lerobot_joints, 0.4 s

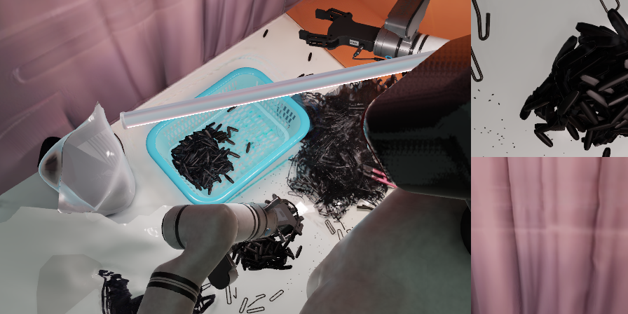R joints -12 120 -70 -74 -75 -47 80, 424 -317 147, 93 26 -26, 27 -96 -2, 62. L joints -23 -110 137 88 119 57 -304, 176 -40 23, -10 -58 -81, 98 -17 0, 13. Camera 68 206 789, 33 -28 -90, -66 -76 0
{"right_j1.pos": -12.1, "right_j2.pos": 120.3, "right_j3.pos": -70.3, "right_j4.pos": -73.5, "right_j5.pos": -75.3, "right_j6.pos": -46.6, "right_j7.pos": 80.0, "right_grip.pos": 100, "left_j1.pos": -22.9, "left_j2.pos": -110.2, "left_j3.pos": 136.7, "left_j4.pos": 87.6, "left_j5.pos": 119.2, "left_j6.pos": 56.7, "left_j7.pos": -304.2, "left_grip.pos": 22}

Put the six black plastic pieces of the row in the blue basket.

{"right_j1.pos": -12.1, "right_j2.pos": 120.3, "right_j3.pos": -70.3, "right_j4.pos": -73.5, "right_j5.pos": -75.3, "right_j6.pos": -46.6, "right_j7.pos": 80.0, "right_grip.pos": 100, "left_j1.pos": -23.1, "left_j2.pos": -110.4, "left_j3.pos": 136.8, "left_j4.pos": 86.8, "left_j5.pos": 118.6, "left_j6.pos": 56.4, "left_j7.pos": -303.4, "left_grip.pos": 20}
